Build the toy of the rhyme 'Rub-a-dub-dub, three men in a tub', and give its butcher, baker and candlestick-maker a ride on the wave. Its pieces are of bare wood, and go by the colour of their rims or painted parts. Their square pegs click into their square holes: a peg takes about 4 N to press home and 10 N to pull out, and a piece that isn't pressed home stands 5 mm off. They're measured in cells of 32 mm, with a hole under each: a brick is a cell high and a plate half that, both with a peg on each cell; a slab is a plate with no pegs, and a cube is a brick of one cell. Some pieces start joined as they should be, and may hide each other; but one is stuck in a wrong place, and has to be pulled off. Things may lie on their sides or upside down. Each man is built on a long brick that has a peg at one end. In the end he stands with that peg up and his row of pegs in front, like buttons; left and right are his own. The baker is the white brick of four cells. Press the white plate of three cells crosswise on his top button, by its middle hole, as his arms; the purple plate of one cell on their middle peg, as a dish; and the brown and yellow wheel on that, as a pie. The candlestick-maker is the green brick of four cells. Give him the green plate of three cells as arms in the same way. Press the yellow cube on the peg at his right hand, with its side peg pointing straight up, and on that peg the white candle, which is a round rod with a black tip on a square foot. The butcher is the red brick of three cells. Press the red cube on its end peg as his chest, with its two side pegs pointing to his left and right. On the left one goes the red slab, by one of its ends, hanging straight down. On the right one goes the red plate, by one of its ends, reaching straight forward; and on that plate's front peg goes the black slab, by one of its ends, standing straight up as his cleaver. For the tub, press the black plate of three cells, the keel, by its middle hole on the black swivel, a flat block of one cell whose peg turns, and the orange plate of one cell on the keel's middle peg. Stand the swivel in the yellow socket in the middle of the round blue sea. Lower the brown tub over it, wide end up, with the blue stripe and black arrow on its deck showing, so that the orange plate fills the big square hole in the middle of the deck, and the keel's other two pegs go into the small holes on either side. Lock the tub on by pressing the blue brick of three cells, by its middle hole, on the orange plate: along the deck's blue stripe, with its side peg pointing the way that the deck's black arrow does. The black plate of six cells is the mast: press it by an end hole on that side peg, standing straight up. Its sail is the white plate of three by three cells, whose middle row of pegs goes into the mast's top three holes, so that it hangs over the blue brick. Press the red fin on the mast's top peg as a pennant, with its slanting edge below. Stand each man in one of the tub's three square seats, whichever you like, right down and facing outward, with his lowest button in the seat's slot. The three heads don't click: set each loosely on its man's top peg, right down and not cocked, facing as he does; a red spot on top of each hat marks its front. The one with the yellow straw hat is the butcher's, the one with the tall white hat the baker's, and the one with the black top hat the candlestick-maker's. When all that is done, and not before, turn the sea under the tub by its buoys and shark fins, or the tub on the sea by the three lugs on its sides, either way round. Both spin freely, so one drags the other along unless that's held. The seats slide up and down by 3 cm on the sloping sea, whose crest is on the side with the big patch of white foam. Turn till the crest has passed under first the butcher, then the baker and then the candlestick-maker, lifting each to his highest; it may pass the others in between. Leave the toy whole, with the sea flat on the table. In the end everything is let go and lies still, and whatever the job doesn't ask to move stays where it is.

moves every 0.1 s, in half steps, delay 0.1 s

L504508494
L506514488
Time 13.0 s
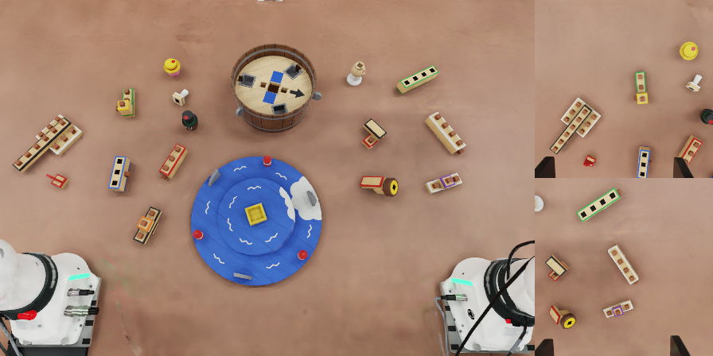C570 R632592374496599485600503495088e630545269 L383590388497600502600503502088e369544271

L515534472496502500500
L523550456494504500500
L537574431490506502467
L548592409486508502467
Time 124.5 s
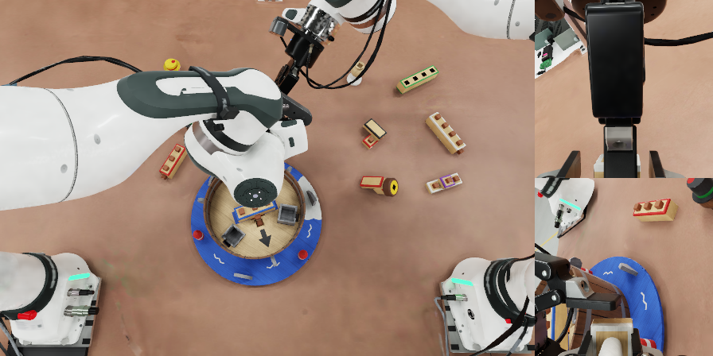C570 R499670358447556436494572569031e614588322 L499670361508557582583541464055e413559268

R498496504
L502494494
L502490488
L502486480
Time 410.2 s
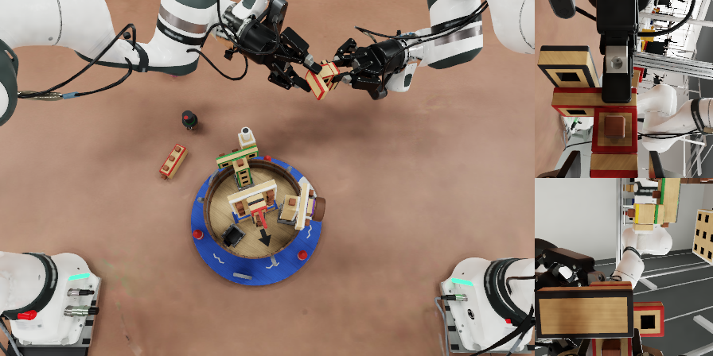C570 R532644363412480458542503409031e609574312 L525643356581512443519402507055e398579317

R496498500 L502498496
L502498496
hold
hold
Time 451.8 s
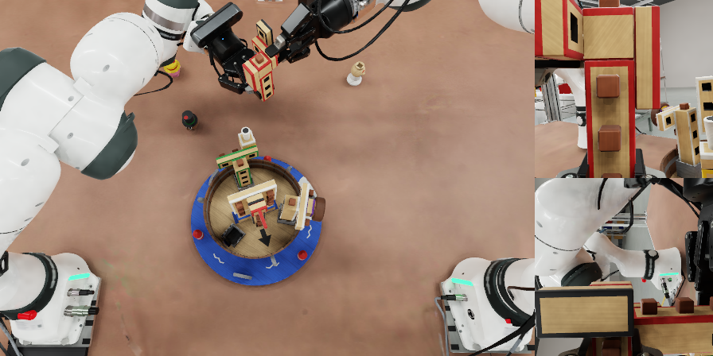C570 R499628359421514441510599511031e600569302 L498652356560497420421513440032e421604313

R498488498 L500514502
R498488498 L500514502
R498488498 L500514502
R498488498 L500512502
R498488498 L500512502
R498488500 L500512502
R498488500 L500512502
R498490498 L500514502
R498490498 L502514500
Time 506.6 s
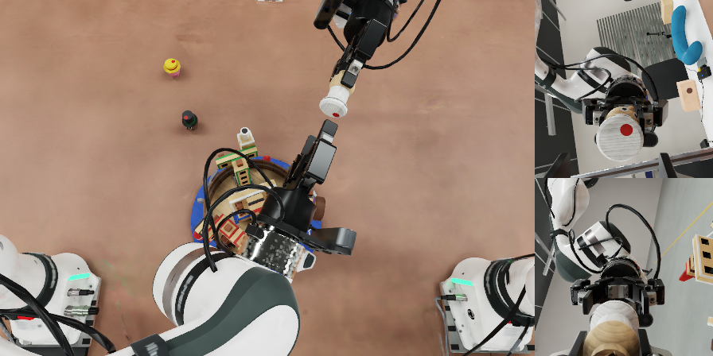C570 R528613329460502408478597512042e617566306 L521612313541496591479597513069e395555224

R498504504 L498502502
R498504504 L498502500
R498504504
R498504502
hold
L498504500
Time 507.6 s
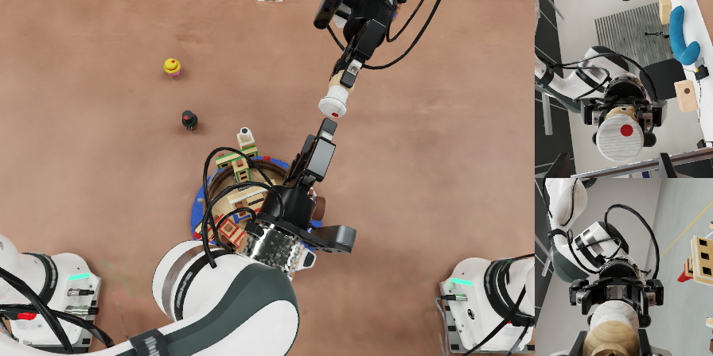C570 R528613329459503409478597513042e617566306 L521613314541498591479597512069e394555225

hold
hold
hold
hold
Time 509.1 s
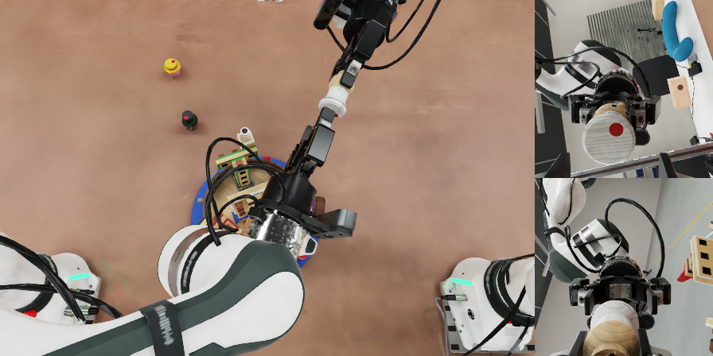C570 R528613329459503409478597512042e617566306 L521614319539501592478597509069e397555227

L528492515508506500500
L528492513508506500500
L528492515508504500500
L528492517508504500500
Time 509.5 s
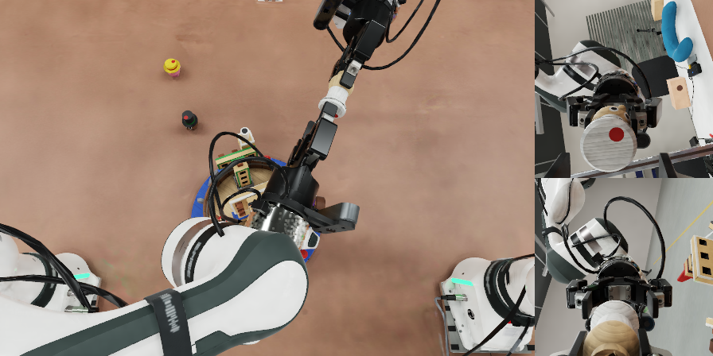C570 R528613329459503409478597512042e616566306 L522614321539501592477597509069e398555228

L526490515508504500500
L524492512508504500500
L524492506510506500500
L524492502510506500500
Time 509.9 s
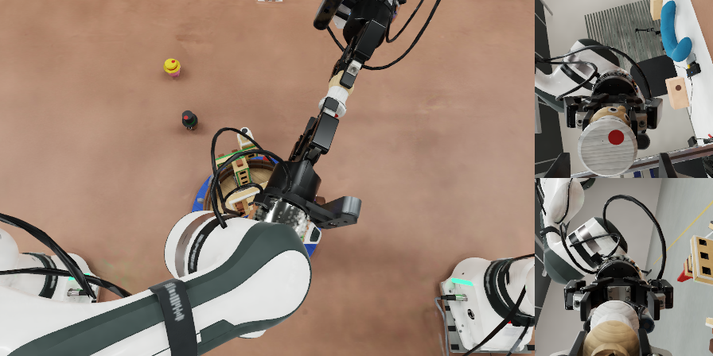C570 R528613329459503409478597512042e616566306 L522614323539502592478597508069e399555229

L522492502510506500500
L522492502510504500500
L518492504508504498500
L514494502506502498500
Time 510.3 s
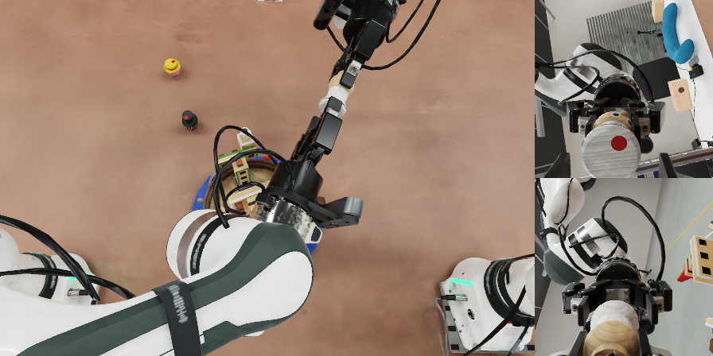C570 R528613329459503409478597512042e616566306 L524613323541501591477597510069e400556228

L508496500
hold
hold
hold
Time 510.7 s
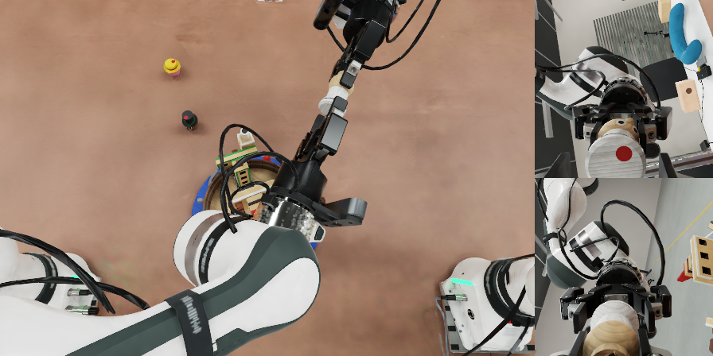C570 R528613329459503409478597512042e616566306 L526613323541497591477596513069e402558226

L496500502
L496500502
L496500502
L496500502
L496500502
L496502502
hold
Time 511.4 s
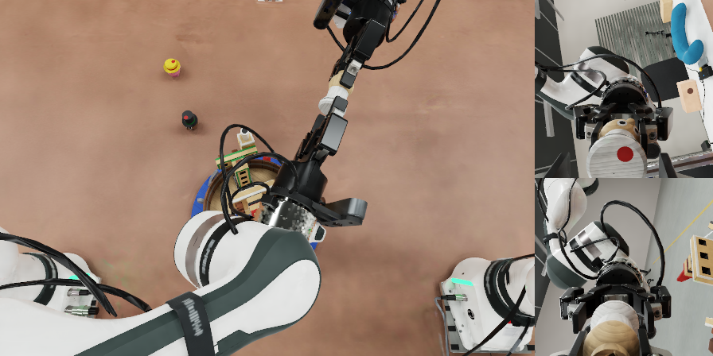C570 R528613329459503409478597513042e616566306 L526613323541497591478597513069e402558225

hold
hold
L498502500498500500460
L498502500498500500460
L498502500498500500460
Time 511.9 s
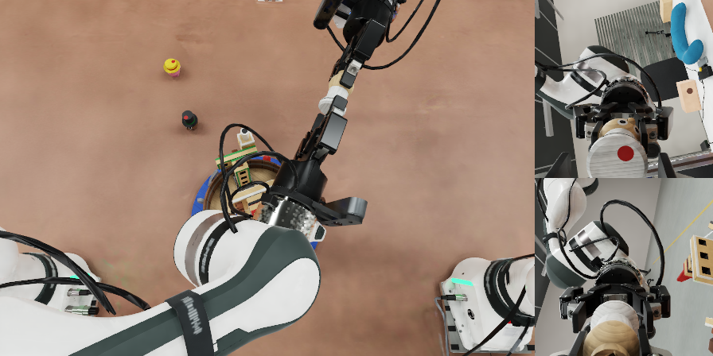C570 R528613329459503409478597513042e616566306 L525613324541497591478597513060e402558226

L498502498500500502460
L498500500500500500460
L498500500500500500460
L498500500500500500460
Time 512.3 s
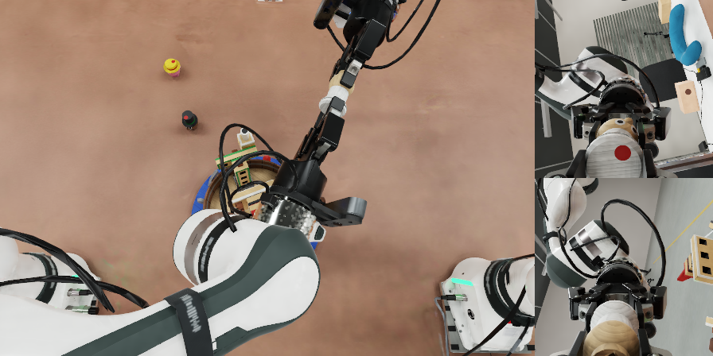C570 R528613329460503409478597513042e616566306 L525613324541498591478597512045e402558226

hold
hold
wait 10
R500500502500500500523
R500500502500500500523
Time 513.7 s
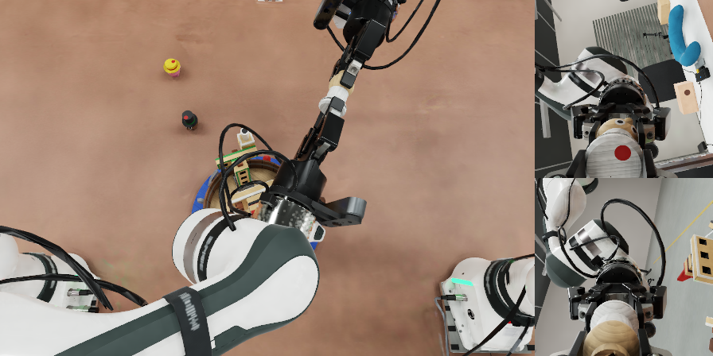C570 R528613329460503409478597513042e616566306 L525613324542498591478597512045e401557226

R500500502500500500523
R500500502500500500517
R500500502500500500505
L502498496
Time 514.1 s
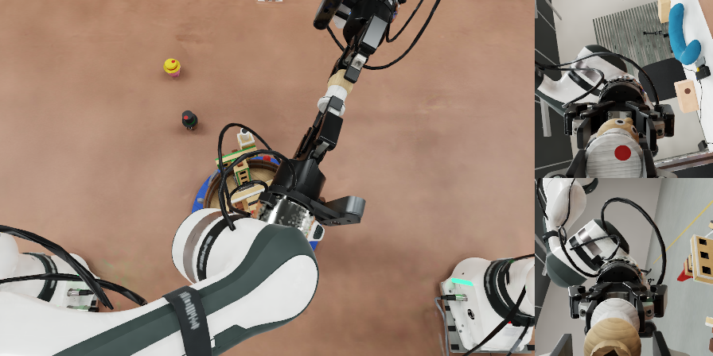C570 R528613329460503409478597513065e616566306 L525613324541498591478597512045e401557226

L502498496
hold
hold
hold
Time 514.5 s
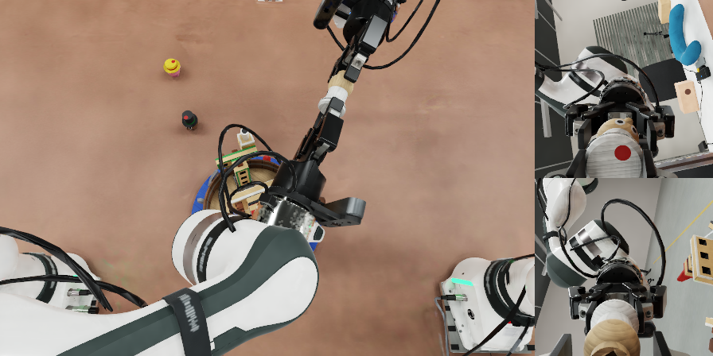C570 R528613330460503409478597513065e616566306 L525613323541498591478597512045e401557226

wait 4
R504498504
R506498512
R510498520
R515498528
R521496540
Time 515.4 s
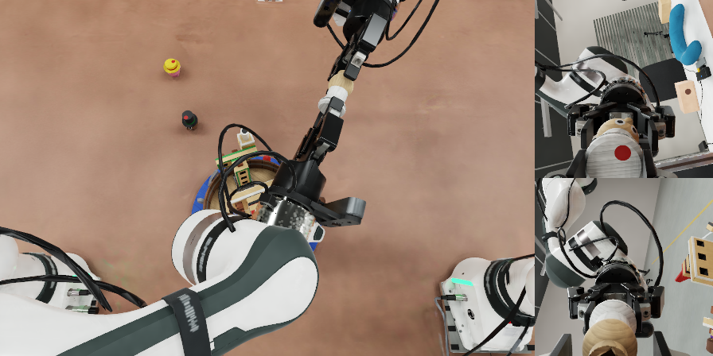C570 R528614331459504409478597514065e616567307 L525613323541498591478597512045e401557226

R527494547
R529492543
R529492537
R527494531 L498502496496498500490
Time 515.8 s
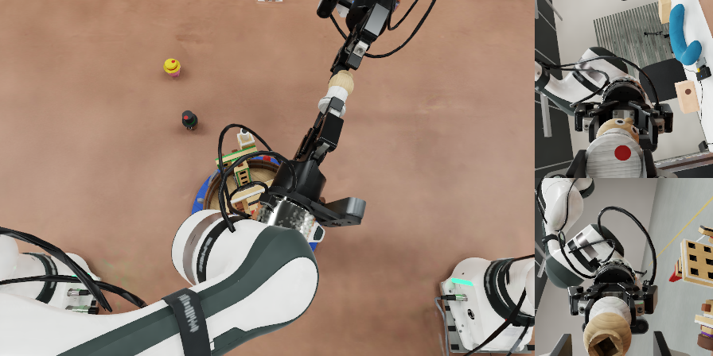C570 R530614337458504409479597514065e617570310 L525613323541498591478597512045e401557226

R527494525 L496504492492496500490
R543502525506498496500 L490508482480490498490
R561510525514498494500 L483512474468482499490
R586524522530498485500 L477514466450474499490
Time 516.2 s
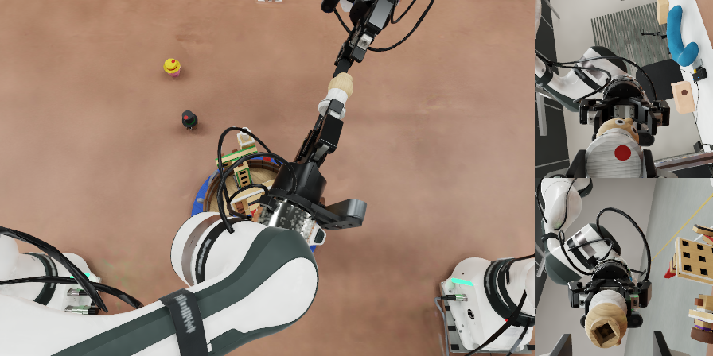C570 R533616341459506409480597516065e617572312 L525614322540501592479598508045e400556227

R606532518544498483500 L479512460438470497490
R618538510560498479500 L481512456426468498490
R618538502569500475500 L481514454420466496490
R614538492577500472500 L483514454416466496490
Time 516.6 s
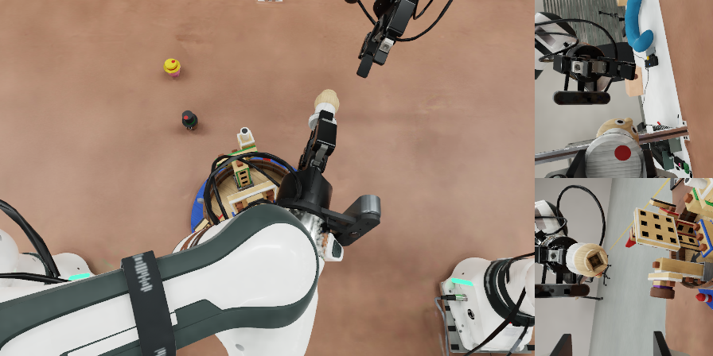C570 R547623347462530412491593535065e620568309 L520616317525526593484596478045e396552233

R612540482577500470500 L485512456416466496490
R611542474577500470500 L489510456416466494490
R613548470577500470500 L491506456418464494490
R615554466577498470500 L491504454420464494490
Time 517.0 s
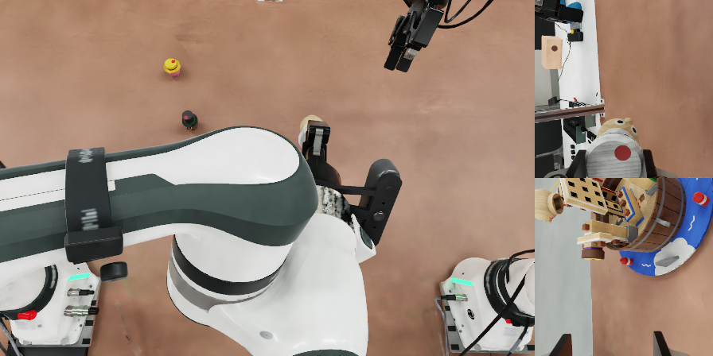C570 R561630351471567432505573569065e622555292 L516619311510562578495578438045e394549243

R619556464577498470500 L493502450422466494490
R621558461575496470500 L495504448422466492490
R625560461573496470500 L497504446422466492490
R623560461565496475500 L497506446426468492490
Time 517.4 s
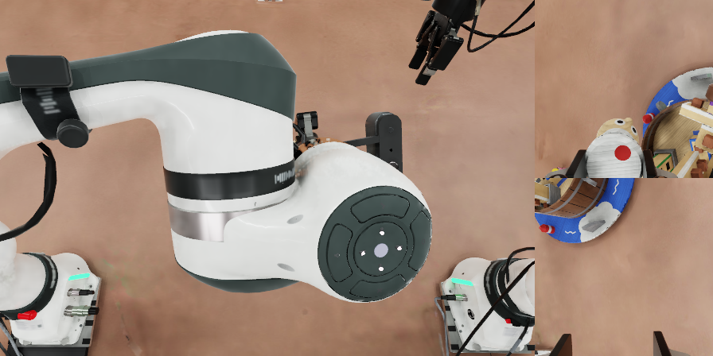C570 R576637353484592463515539591065e623545269 L513622304500588547513547413045e396549247

R621558461558496477500 L497504448430470493490
R609552462546496483500 L501508452442476493490
R597546464536496485500 L503508454450480493490
R575534466524496492500 L507520462462486495490
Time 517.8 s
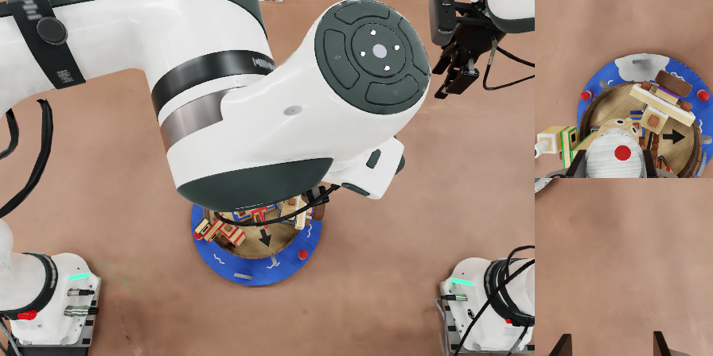C570 R590644353497600491517509598065e624543248 L509624298497599514530515406045e397549251

R557526471516496494500 L509528466472492495490
R541516473508498498500 L512536476482498496490
R532510477 L512542482488500496490
R526506477 L516544486492502496490
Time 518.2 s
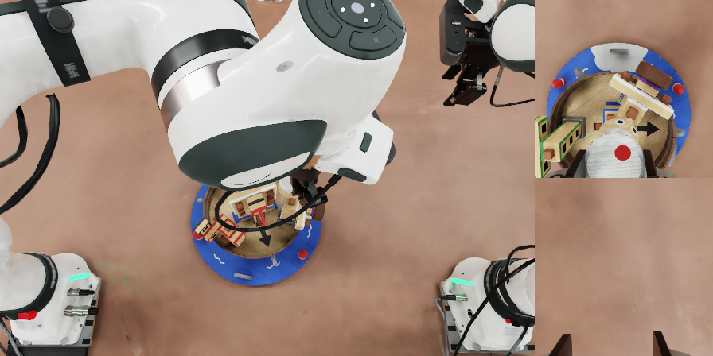C570 R596647352500600499518501598065e625544241 L508628295497600502536503407045e398549252

R524504478 L520544492494502494490
R522504478 L522540494494502494490
R522504478 L524536498496502494490
R520504480 L524526500496502494490
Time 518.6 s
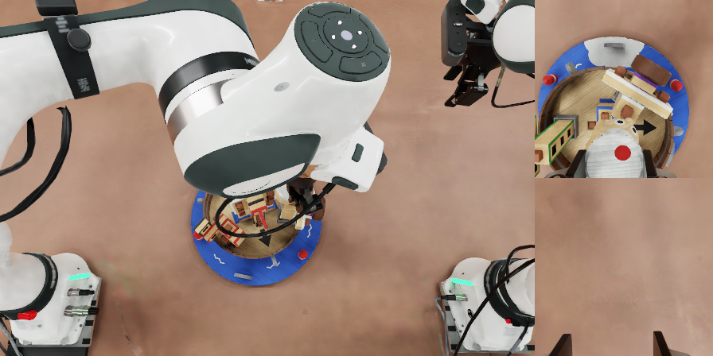C570 R597648351500600499517501598065e625544240 L507633294496600501536502407045e398549252

R514502484 L526516499498502494490
R508500490 L526512499498502494490
R502500496 L528508501498502494490
L526508501498502494490
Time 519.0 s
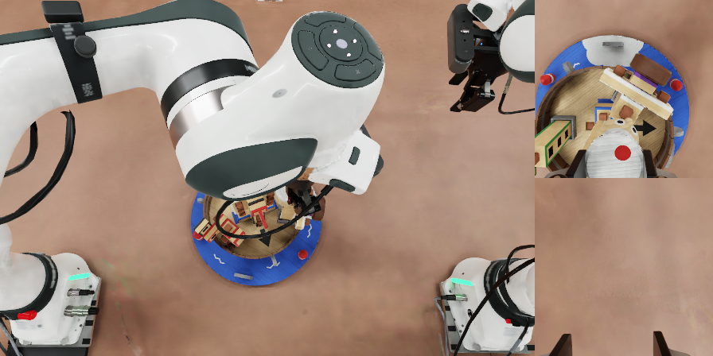C570 R599648349500600500517500599065e626544237 L507635293496600500536502407045e398550252

R496500504 L526508501498502494490
R496502506 L522508504
R496502504 L516508504
R496502504e490500506 L512504504
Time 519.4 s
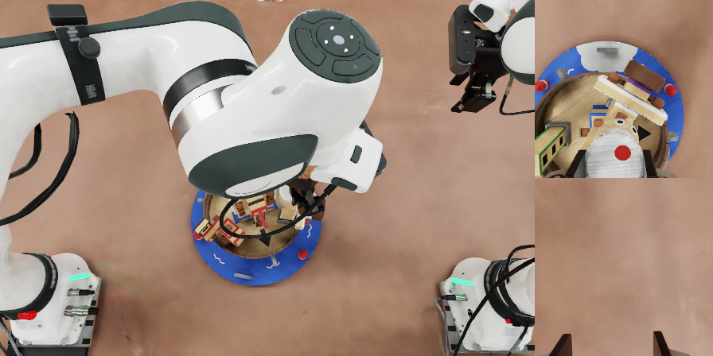C570 R599648348500600501516499599065e626544236 L509635293499600498535499406045e398550252

R496502504 L508500502
R496502504 L506496502
R494502504 L504492502
R494500504 L500492502
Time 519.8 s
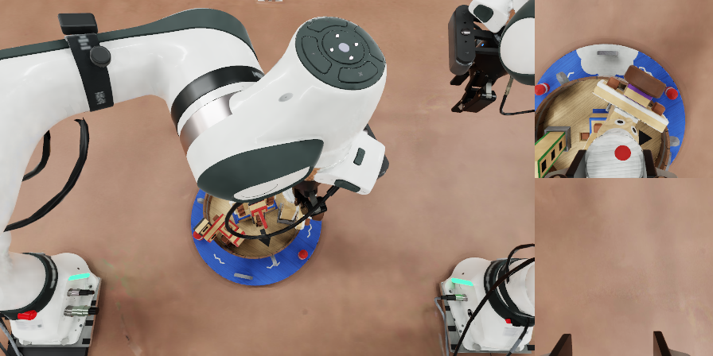C570 R600648348501600501516499599065e625544236 L510637293499600499535500406045e400551251

R494500504 L498494500
R494500504 L496498500
R496500504 L494500498
R496500504 L494500498
